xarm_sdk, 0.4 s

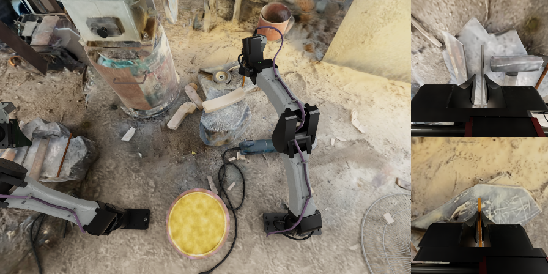R 647 -170 58, 78 -12 -62, -20 -98 -7, 6. L 264 705 76, 40 0 -91, 0 -100 -1, 20. Camera 66 -3 704, 35 2 -94, 3 -100 -1
right.set_servo_cartesian([647.5, -169.6, 57.6, -173.5, -51.4, -16.8])
right.set_gripper_position(60)
left.set_servo_cartesian([263.6, 704.6, 76.3, -179.6, -23.9, -0.4])
left.set_gripper_position(192)

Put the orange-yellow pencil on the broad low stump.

right.set_servo_cartesian([645.5, -169.3, 52.5, -173.9, -50.7, -16.6])
right.set_gripper_position(0)
left.set_servo_cartesian([263.6, 704.6, 76.8, -179.6, -23.9, -0.4])
left.set_gripper_position(193)
